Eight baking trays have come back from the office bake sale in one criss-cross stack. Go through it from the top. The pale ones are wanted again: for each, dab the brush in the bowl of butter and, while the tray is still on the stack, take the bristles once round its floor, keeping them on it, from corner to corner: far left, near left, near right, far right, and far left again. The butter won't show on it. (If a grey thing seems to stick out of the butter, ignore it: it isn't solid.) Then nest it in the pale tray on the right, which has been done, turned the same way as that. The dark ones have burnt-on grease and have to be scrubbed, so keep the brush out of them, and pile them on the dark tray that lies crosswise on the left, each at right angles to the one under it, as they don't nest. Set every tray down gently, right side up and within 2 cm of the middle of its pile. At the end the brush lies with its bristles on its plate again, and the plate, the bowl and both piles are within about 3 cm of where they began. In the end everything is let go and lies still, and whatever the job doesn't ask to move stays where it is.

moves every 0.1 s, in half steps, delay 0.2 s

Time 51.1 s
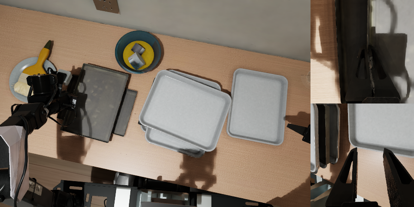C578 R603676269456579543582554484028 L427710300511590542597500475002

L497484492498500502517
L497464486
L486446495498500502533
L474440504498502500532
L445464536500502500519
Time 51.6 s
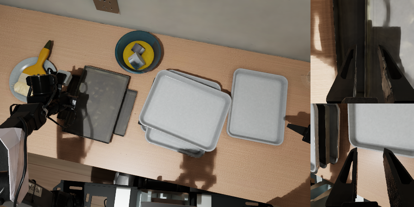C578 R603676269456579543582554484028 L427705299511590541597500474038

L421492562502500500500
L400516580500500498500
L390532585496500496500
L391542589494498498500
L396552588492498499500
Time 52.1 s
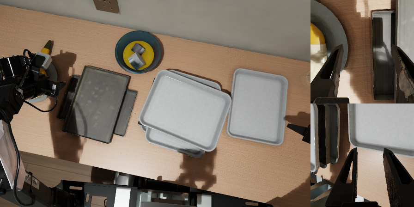C578 R603676269456579543582554484028 L411695315515587547595500470057

L422564578486500499500
L437572569482500501500
L462558547486500503500
L476540532490500503500
L489530511490500501500
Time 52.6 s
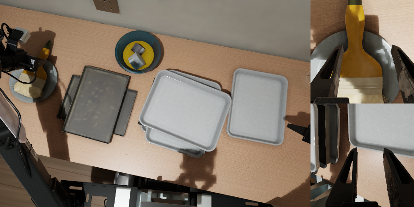C578 R603676269456579543582554484028 L394700335514588546595501469057

L494522504
L498524496494500500500
L500522494
L500518494
L499516492
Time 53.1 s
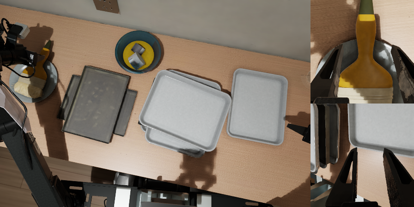C578 R603676269456579543582554484028 L392701337514589544595501470057

L500512494
L500508498
L500504498
hold
hold
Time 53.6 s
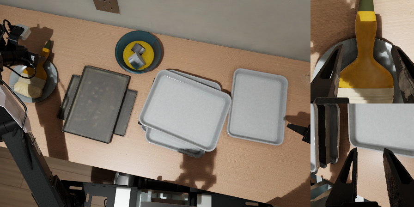C578 R603676269456579543582554484028 L392703336514590542595500470057

hold
L502514506
L503528512
L505538514
L505544514
L505544516
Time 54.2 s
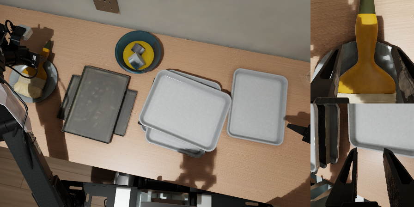C578 R603676269456579543582554484028 L393706338513589543595501469057

L507542515
L505536516
L505526514
L501518508500498500460
L500508504500498500460
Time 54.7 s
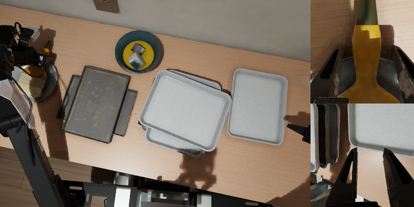C578 R603676269456579543582554484028 L394715341514590542595500469057

L500500502500500500460
L500498502500500498468
L500500500500500498468
L500500500500498500468
L500466502508500499490
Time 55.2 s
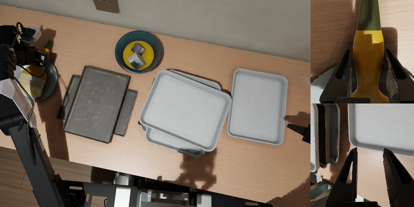C578 R603676269456579543582554484028 L394716342513590542595500469034

L502432502518500497490
L512392501527502492490
L516360501537504489490
L548362504535512487490
L579374506529518486490
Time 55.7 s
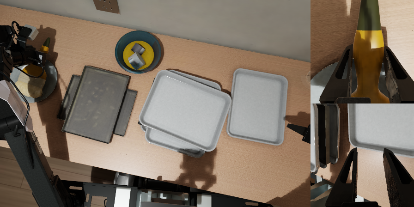C578 R603676269456579543582554484028 L397704342520583553594498467034

L613404509521526484490
L631426512515530483490
L637432511515532483490
L635430510517532483490
L637424507519532483490
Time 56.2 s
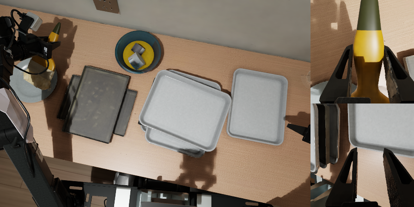C578 R603676269456579543582554484028 L422684344543569558585490448034

L637422505523532480490
L639426501524534478490
L638430497526534478490
L636436496528532476490
L636442492530534472490
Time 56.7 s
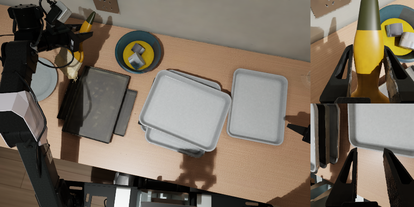C578 R603676269456579543582554484028 L454669346569549553565488425034

L631450488530534472490
L625458488528534474490
L620476493524530476490
L614496501521526480490
L601520510513516487490
